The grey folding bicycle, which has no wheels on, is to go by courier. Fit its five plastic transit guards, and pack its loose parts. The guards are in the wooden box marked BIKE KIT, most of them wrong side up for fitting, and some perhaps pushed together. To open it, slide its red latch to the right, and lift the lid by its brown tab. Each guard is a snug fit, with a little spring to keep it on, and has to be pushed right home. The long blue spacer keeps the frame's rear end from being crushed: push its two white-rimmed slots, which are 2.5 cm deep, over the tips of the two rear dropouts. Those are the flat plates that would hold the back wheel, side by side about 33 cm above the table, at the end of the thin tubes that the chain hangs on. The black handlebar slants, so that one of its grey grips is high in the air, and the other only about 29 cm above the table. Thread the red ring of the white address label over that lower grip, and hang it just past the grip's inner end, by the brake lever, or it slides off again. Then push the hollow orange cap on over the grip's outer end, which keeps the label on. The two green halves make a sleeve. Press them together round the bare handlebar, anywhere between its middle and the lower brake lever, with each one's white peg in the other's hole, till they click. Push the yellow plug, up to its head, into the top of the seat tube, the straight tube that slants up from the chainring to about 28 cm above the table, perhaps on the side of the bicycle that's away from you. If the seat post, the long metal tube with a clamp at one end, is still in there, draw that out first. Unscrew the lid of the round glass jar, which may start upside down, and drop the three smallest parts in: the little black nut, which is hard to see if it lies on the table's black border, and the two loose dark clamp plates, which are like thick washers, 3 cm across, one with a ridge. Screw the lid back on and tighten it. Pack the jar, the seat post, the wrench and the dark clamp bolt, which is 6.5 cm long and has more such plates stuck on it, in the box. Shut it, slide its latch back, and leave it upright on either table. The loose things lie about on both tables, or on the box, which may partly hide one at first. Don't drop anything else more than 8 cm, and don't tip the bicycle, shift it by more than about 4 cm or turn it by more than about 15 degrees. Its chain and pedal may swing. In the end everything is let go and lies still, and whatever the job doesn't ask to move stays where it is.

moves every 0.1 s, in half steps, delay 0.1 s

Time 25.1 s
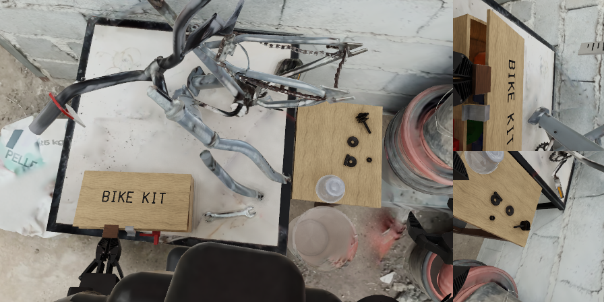C577 R613722271477557579596499529094e569702163 L427732253503540592600501497000e370654192

L503470508
L503470510
L503470510504502500500
L503470510
L503472510504500498500
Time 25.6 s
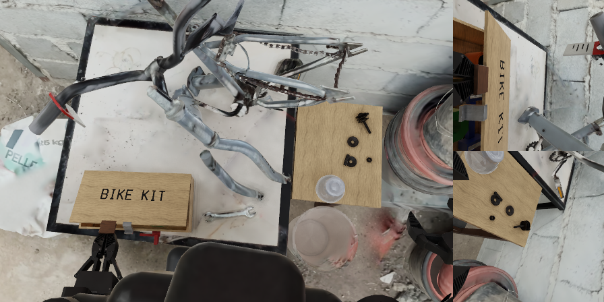C577 R613722271477557579596499529094e569702163 L427725255503537593600501497000e368650196

L503472512e500480494
L503470512504500498500e503476490
L501470512
L503472514504500500500
L501472514
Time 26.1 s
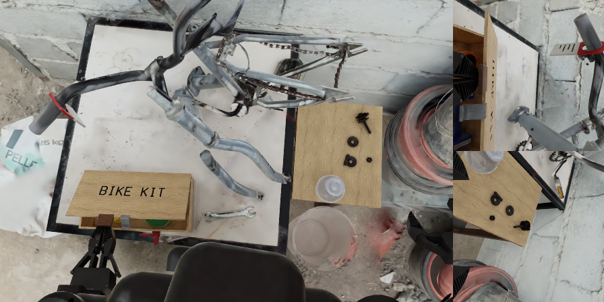C577 R613722271477557579596499529094e569702163 L428719258503534594600500497000e367645196

L501472516504502500500
L501474516
L503476518504500498500e505482488
L503476518e505484486
L500476520
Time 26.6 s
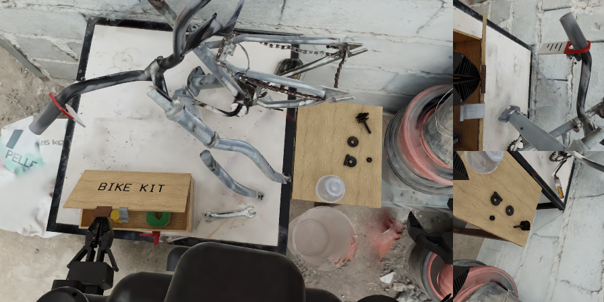C577 R613722271477557579596499529094e569702163 L428713263503532595600500496000e368641196

L500474522504500500500
L500476522
L502478522504500500500
L502478522
L502480524504500498500
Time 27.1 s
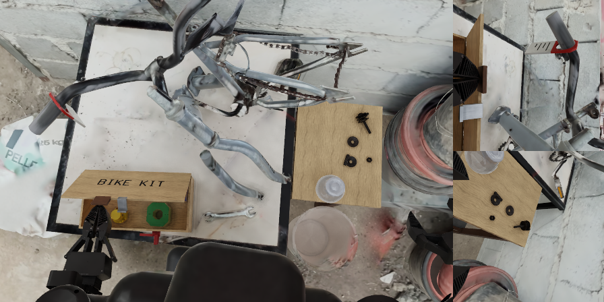C577 R613722271477557579596499529094e569702163 L428707268503530595600501497000e368637195

L502480524
L502480524504500500500
L502480524
L502482526504500498500
L502482526
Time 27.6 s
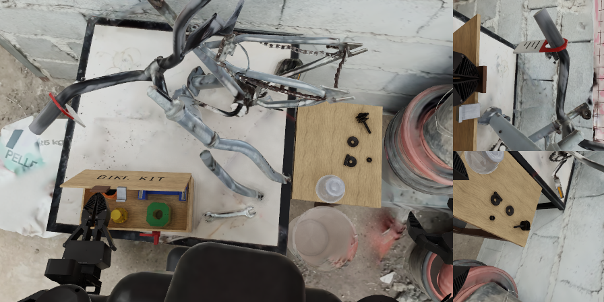C577 R613722271477557579596499529094e569702163 L428703274503528596600500497000e369635194

L504484528504500500500
L504484528
L504484528506502500500
L504484528506502498500
L504486530
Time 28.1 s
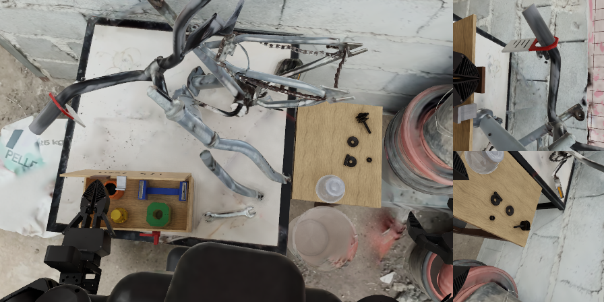C577 R613722271477557579596499529094e569702163 L428701281503525597600501497000e368636195

L502488530504500500500
L502486530
L502488530506502498500
L502490530506502498500
L500494530
